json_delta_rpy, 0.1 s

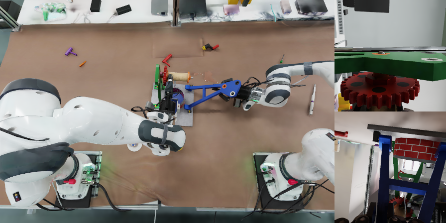R 403 -210 126, 24 97 0, -96 24 -13, 16. L 394 26 241, 98 -12 17, -17 2 99, 36. Camera -10 28 930, 33 2 -94, 0 -100 -3

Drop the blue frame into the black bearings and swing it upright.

{"right": {"position": {"x": 0.2, "y": 2.7, "z": 2.5}, "rotation": {"roll": -1.3, "pitch": 0.1, "yaw": -0.1}, "grip": 0.00}, "left": {"grip": 0.00}}
